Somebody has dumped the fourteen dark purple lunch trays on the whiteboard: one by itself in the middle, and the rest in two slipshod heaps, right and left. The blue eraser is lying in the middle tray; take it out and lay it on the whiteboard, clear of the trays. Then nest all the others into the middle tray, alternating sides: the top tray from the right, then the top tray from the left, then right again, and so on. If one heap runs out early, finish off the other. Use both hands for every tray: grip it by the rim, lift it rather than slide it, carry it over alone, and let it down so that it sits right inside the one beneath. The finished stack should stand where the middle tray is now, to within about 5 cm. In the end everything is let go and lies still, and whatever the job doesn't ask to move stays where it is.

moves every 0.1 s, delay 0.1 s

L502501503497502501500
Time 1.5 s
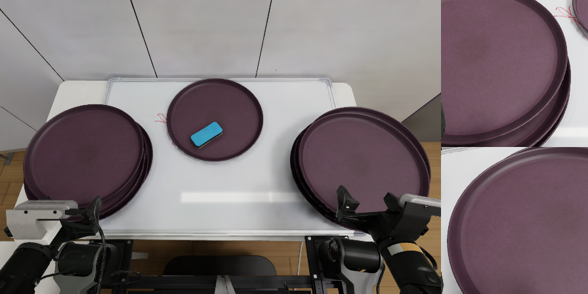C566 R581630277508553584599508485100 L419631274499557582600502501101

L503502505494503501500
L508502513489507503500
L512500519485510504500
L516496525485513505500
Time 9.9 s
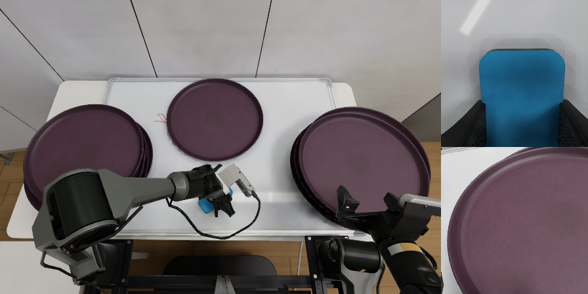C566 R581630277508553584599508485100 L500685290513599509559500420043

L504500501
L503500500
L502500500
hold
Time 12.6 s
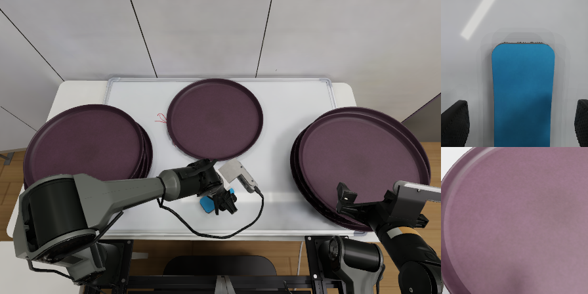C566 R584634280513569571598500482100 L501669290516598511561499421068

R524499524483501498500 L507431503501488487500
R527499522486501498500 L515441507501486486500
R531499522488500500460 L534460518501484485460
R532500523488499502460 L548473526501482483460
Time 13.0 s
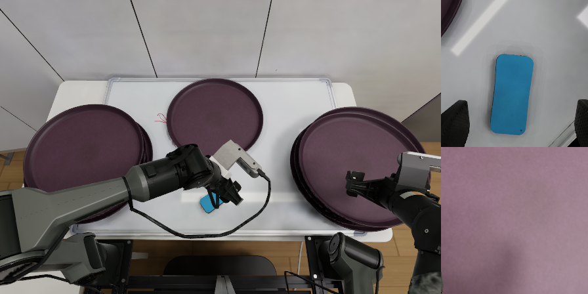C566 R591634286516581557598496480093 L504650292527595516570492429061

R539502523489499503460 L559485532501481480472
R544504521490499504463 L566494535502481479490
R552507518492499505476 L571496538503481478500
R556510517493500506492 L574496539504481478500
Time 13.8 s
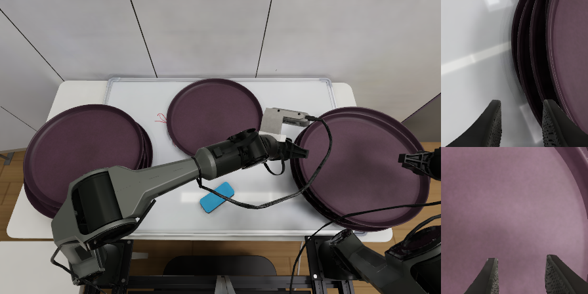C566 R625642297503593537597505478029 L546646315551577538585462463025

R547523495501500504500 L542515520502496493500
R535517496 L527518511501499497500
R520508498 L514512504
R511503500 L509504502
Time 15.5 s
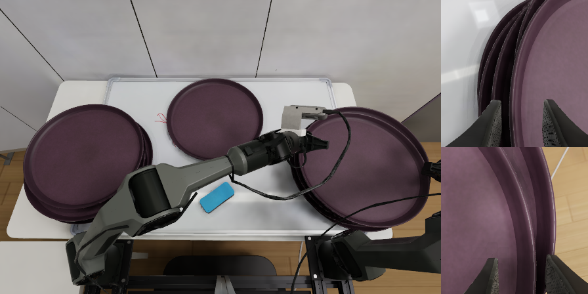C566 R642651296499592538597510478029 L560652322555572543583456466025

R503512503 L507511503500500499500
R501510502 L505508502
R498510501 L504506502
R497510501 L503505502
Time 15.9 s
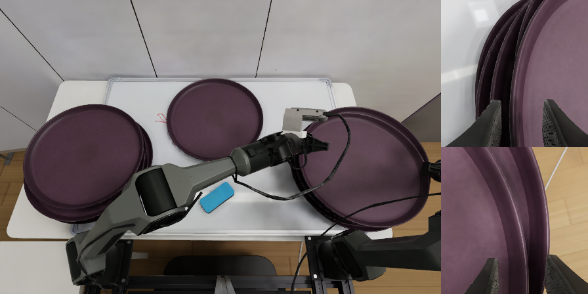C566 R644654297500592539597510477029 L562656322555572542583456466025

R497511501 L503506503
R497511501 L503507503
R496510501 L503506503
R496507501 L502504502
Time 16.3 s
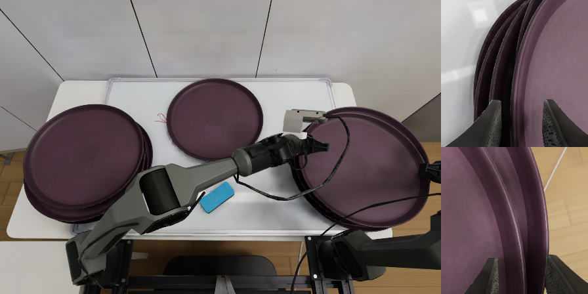C566 R644656297500592539597510477029 L563658323555572542583456466025

R496505501 L500501502
R496505500499499501490 L500499502501500499490
R495504500499499501490 L500499502501500500490
R493504500499499502495 L499500501500500500495
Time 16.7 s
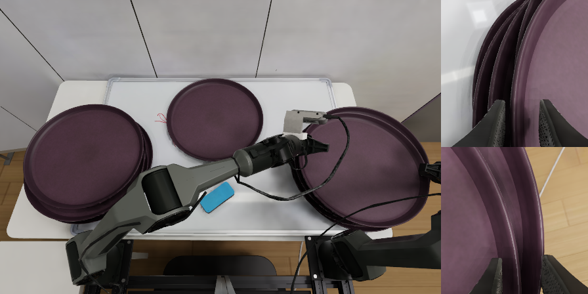C566 R645657297502592540597509476023 L564659323556571543583456465018

R493504499
R493504499
R494504499
R495504500499499501480 L498500500500499500485
R495503500499499501480 L498500501500499500485
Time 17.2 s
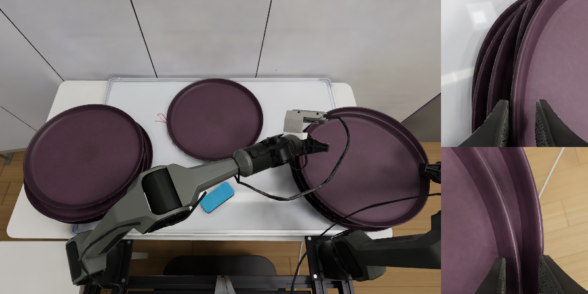C566 R644657297501592540597509477009 L563659324556571543583456465007

R498502498500500501492 L499500500499500500494
R498503498500500501492 L500500499499500500494
R499502498500500501492 L500500499500500500494
R499502498
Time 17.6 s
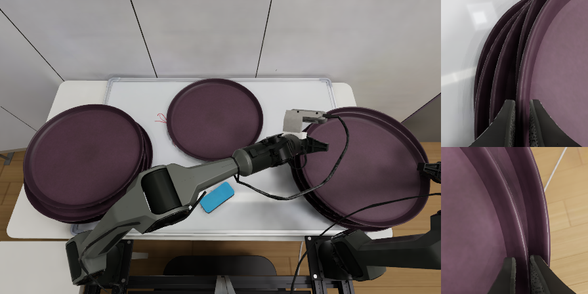C566 R644657298501592540597509476009 L563659324556571543583456465008

R499502498
R499502499
R499502499
R499502499
R499502499
R499502499
R499502499
R499502498
R500502498
R500502499
R499502499
R499502499
R499495499 L500493500
R499488499 L500486500
R497480500 L496477501
R494471502 L494468503501500501494
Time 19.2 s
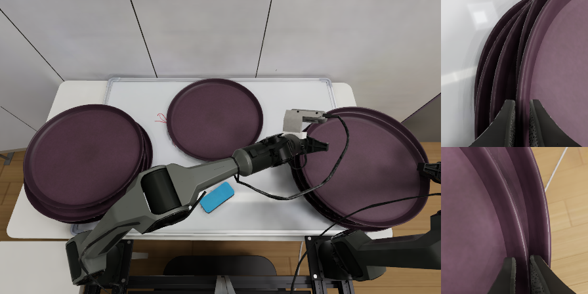C566 R643657297500592540596510476009 L563658323555572543583456466008

R483470510503499500492 L483465510503500501494
R473471518505499500492 L473464518506500500494
R459477527506498499492 L459472527506500500494
R450483533506498499492 L451479533506500500494
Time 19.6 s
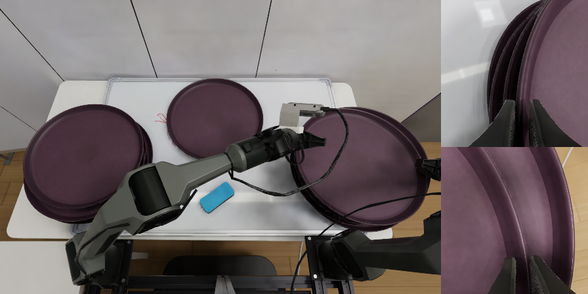C566 R637653299497592539596513475009 L556652325552573543585459467008

R445485538506498499492 L447483536506501499494
R444484540505498498492 L445486537505501498494
R443484540504498498492 L444487537505501497494
R444484540504498497492 L444488537505500497494
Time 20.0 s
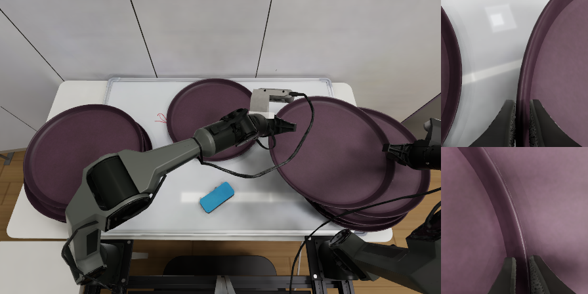C566 R618652310495591541596516476009 L537650335551573545586461467008

R445484539504498497492 L444488536505500498494
R445484539505498497492 L444487536505500498494
R445483540505498497492 L444487536505500498494
R444483540506498498492 L444487537506500498494
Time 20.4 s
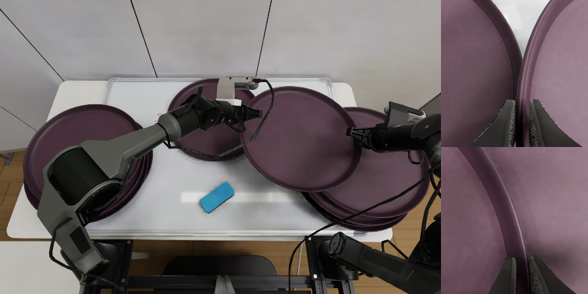C566 R598653320494592539596515478008 L517650344550574545587460469008

R444482542506497498492 L444486537506499498494
R444482545506496498492 L443485538506499499494
R442482545506496498492 L442485537506499499494
R441482545506496498492 L441485537506499499494
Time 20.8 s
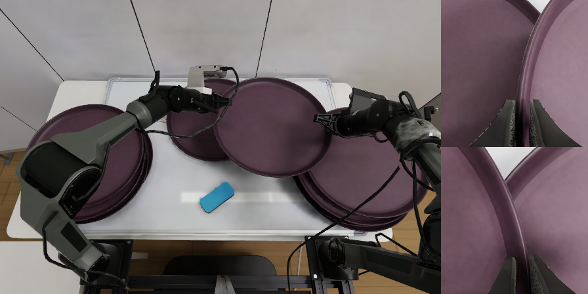C566 R579653331494592539597515479008 L497651354549574545587460471008

R441482544506496499492 L440485536506499499494
R441482544506496499492 L440485536506499499494
R442483542506497499492 L442485535506500500494
R444483540506497499492 L445486535505500500494
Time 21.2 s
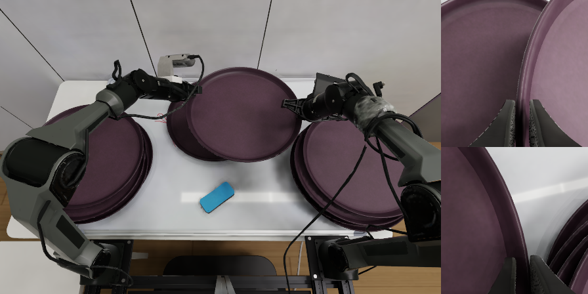C566 R557653344494592539597514482008 L474651365548574547588460473008

R453491535505498499492 L453494531505501500494
R460498531505498499492 L461501526505501499494
R471513525505497499492 L472517520504501499494
R478524522505497499492 L479527517504501500494
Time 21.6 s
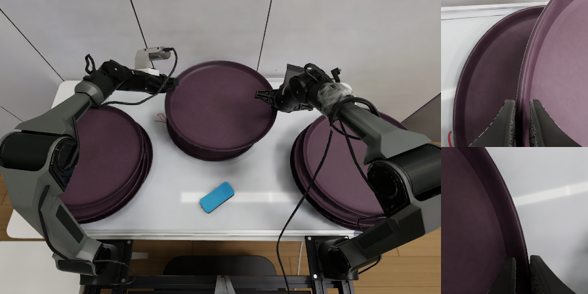C566 R544656351494592539597514482008 L461654371548574548588460474008

R486536518505497499492 L488538514505501500494
R491544515506498499492 L493546510505501500494
R495541513506498499492 L497543508505501500494
R496534513506497500492 L498536508505501500494
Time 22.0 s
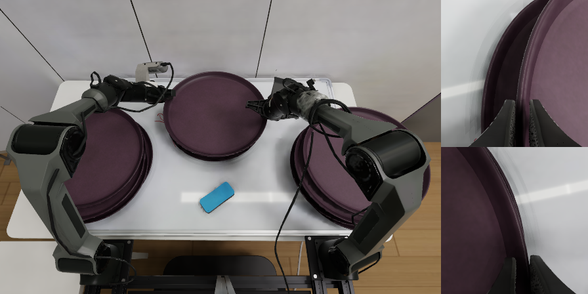C566 R540676353495592538597513482009 L457674373549574547587459474008

R496520514506497500492 L498521509505501500494
R496509514506497500492 L498511509506501500494
R496499513506497500492 L498501509506501500494
R497497510504497500492 L498499507504501501494
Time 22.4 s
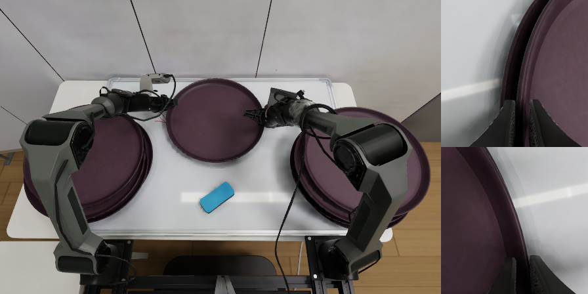C566 R540683354494591540597514483008 L457681374549572549587459474008

R498496507503497500492 L499498505503501501494
R498496507503497499492 L500498505503501501494
R499496507503497499493 L499497505503502501494
R498496506502498499493 L499498504503502501494
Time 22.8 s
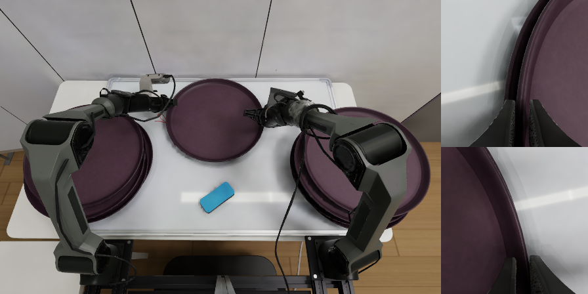C566 R539683355494591541598514483008 L457681374549572549587459474008

R498496506502498499493 L500498504502501501494
R499496505 L500497504
R499496504 L500497503
R499496503 L500497502
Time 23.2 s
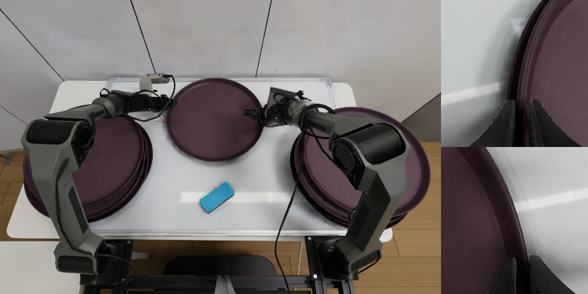C566 R539683356494591542598514483008 L457681375549572550587459474008

R499496503 L500497501
R499497502 L500498501
R499497502 L500498501
R499497502 L500498501
R499497501
R499497501
R499497501
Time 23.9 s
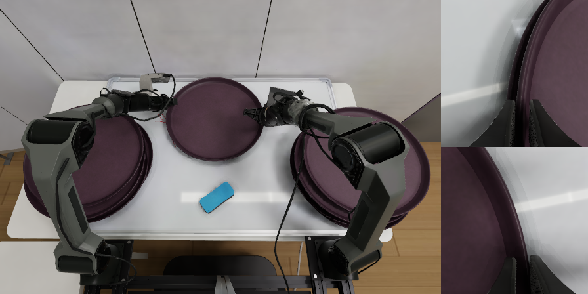C566 R539683356494591542598514484008 L457681375549571550587459473008

R499497501
R499498501
R499498501
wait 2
R499499500500499500520 L500500499500501500520
R500499500500499500520 L500500499500501500520
R500499500500502502514 L500500499500500500514
R502501499499507504500 L500501498498497497500
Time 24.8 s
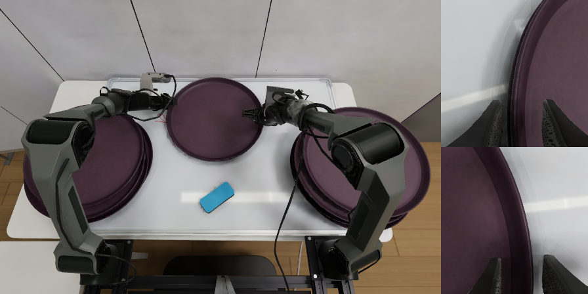C566 R539682356494590543599510492026 L457680376548572551587463469025

R502501499499507504500 L500503498498497497500
R502501499499506504500 L500503498498498498500
R502501499499504503500 L499504497498498499500
R501501499500503502500 L499504497
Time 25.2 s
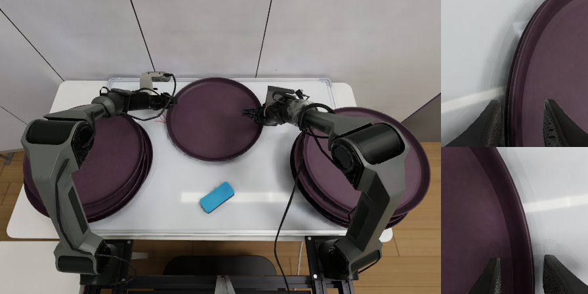C566 R538682356494590543599512488027 L457680376549571551587462470026

R501502499 L499503498
R502501500
hold
hold
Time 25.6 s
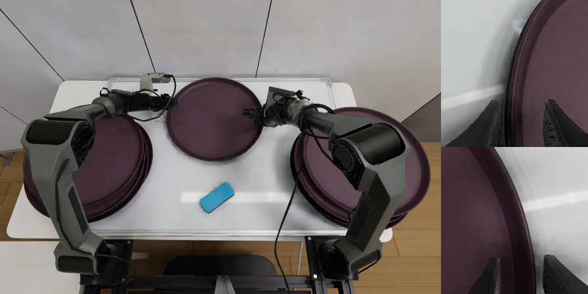C566 R538682356493590542598514485027 L457680375549571550587461471026

hold
hold
hold
hold
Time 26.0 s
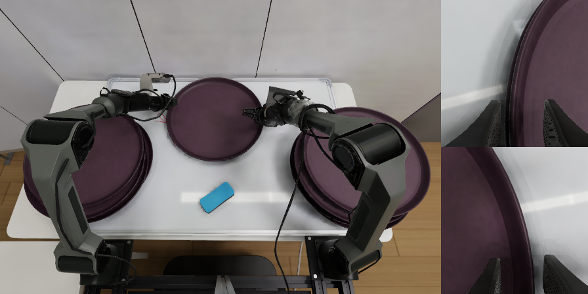C566 R539682356493590543598514485027 L457680375548571551588461471026

R500492499 L499491499
R500483498 L498482498
R500466496 L496464495
R500453494498500501500 L493450493
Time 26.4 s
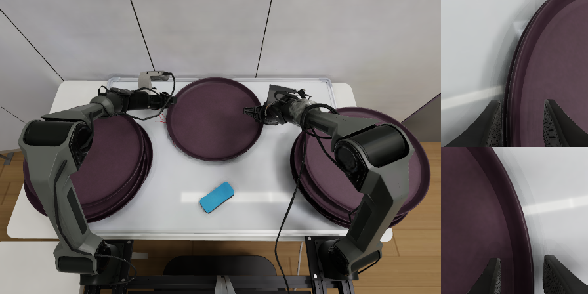C566 R539679356493590544598514487027 L456677375548571551588461473026

R491450491498500502500 L484449487499501502500
R481452488498499503500 L476454484498500502500
R462467482498498505500 L458469477498499504500
R443478477498496507500 L445483471497498505500
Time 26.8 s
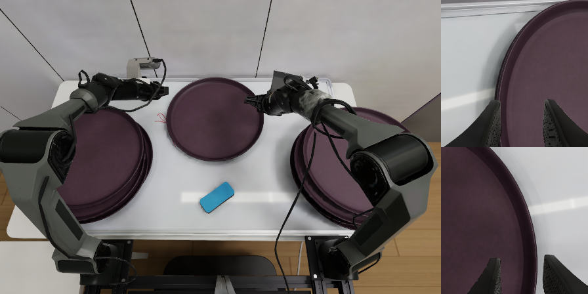C566 R535661354491589544598516488027 L449659371546572552589462474026

R430489475499496509500 L435496465497498507500
R425495474499496511500 L431502463496499508500
R424498475499496512500 L430503462496499509500
R423500477499495513500 L431503462496499509500
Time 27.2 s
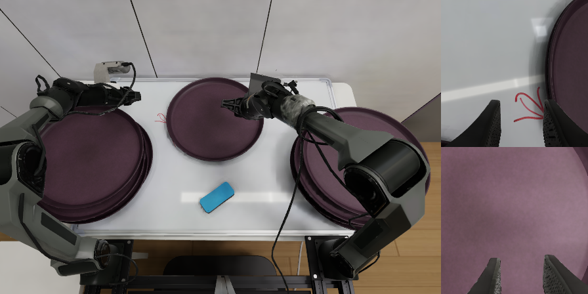C566 R516658347482588544597523494027 L429657362539576552592467479026

R422501478499495513500 L431503462496498509500
R422500477499495513500 L431503462496498509500
R422500476499495514500 L431503461496499509500
R422500476499495514500 L432502461496499509500
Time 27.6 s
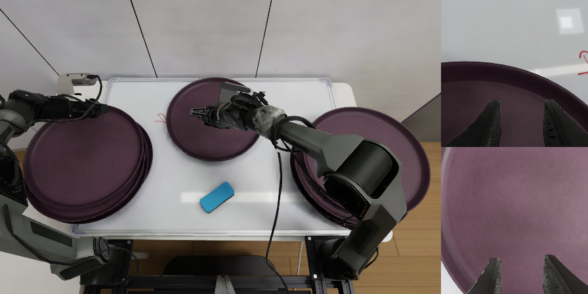C566 R492658340468584543593535501027 L405657350529581551596475486026

R423500476499495513500 L432502460496499509500
R423500476499495512500 L432502461496499508500
R423501475499496510500 L432501461496500507500
R423502475499497509500 L431500463497500507500
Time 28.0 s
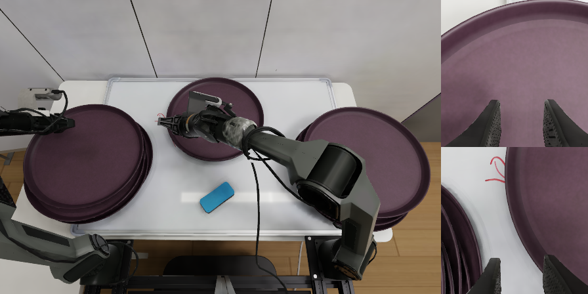C566 R467658333454579541588547507027 L382657337519585550598483491026

R431510476499498507500 L437504466497501505500
R441518478498498504500 L443508468497502503500
R463524485 L459511476498503501500
R479527490 L472513482498503500500
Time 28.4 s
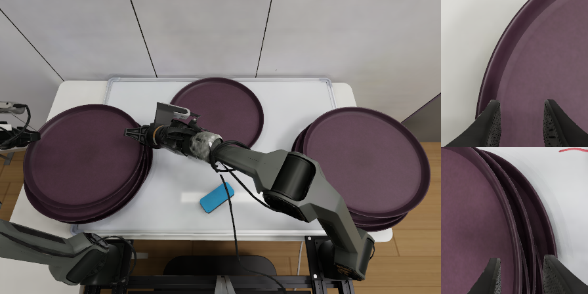C566 R445660327446574539583555510027 L360657326512586549599489494026

R491519494 L487510490498503499500
R495510496 L496506495499503499500
R495502497 L500503498
R495500496 L500503498
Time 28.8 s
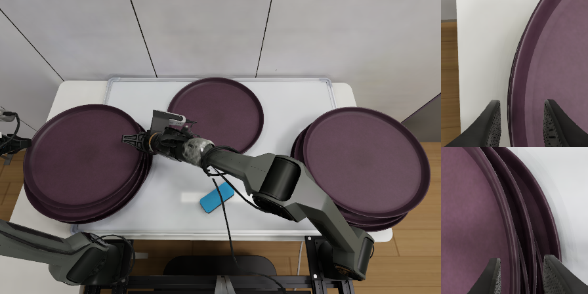C566 R443666325448576539584553509027 L355659323513587548599489493026

R495500496 L501503499
R495501496 L501503499
R496501496 L501502499
R498501497
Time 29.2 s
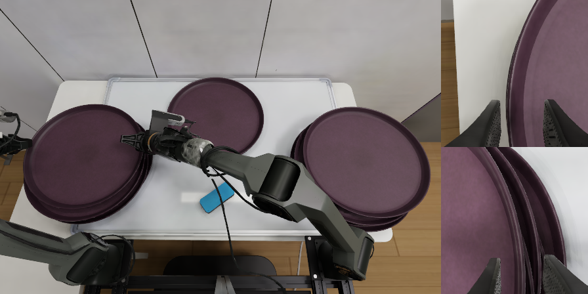C566 R442666325447576539584554509027 L355660323514587547599489492026

R499501499
hold
hold
hold
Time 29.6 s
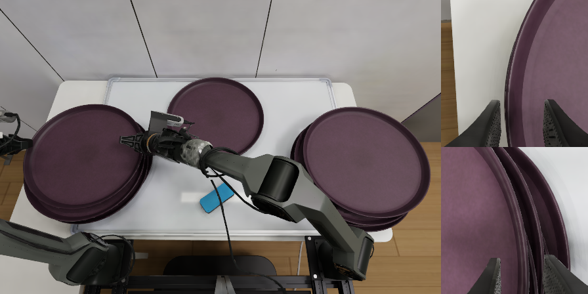C566 R441666324447575538583554509027 L355660323515587547599488491026

hold
R498504502501500500500 L499506502
R496507503 L499510503
R495508504 L498512504
R495506503501500501500 L497509504
